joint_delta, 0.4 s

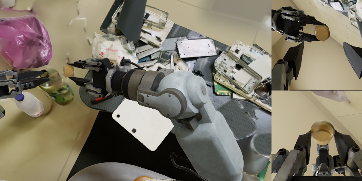R joints -31 86 -14 113 155 18 65, 328 273 567, 5 92 -40, -74 -24 -63, 33. L joints 47 37 44 -116 59 14 -67, 287 328 585, 60 -76 -27, 42 58 -70, 60. Camera 125 37 1235, 29 10 -95, 31 -95 0

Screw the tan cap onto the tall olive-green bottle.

R500500500500500500498479 L511459441474506492579501
